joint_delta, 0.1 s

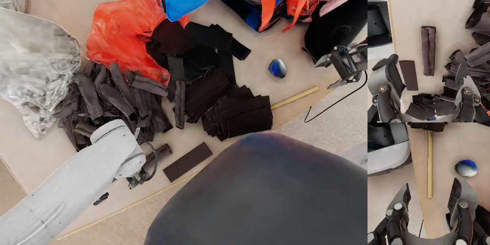R joints -56 23 15 -88 -82 -43 -55, 194 -503 137, 18 62 -77, 96 -28 1, 62. L joints -14 -72 27 -99 -173 14 64, 348 64 104, 1 7 -100, 100 -9 0, 82. Camera 184 15 989, 18 -15 -97, -64 -77 0

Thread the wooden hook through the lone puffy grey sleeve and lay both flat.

R498494499502502500519489 L506500501503507500493491
